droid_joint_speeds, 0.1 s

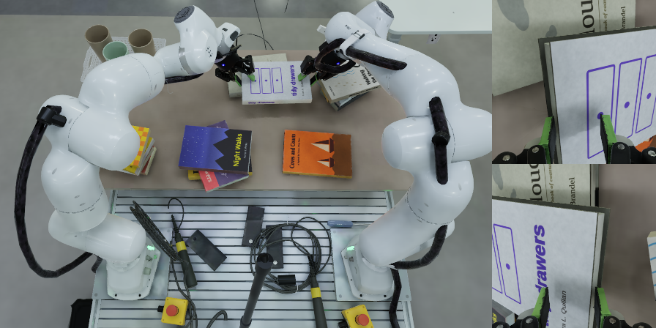R joints 23 9 -13 -114 39 119 -14, 559 -192 125, -4 52 -85, 6 -85 -52, 46. L joints -17 15 -12 -108 -32 134 -9, 555 18 128, 2 -49 -87, 3 -87 49, 45. Camera -215 16 1171, 40 0 -92, 0 -100 0

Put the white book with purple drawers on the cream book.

[-0.01, 0.45, 0.05, 0.53, 0.01, -0.08, 0.03, 0.48, 0.10, 0.17, 0.05, 0.12, -0.08, 0.06, 0.14, 0.48]
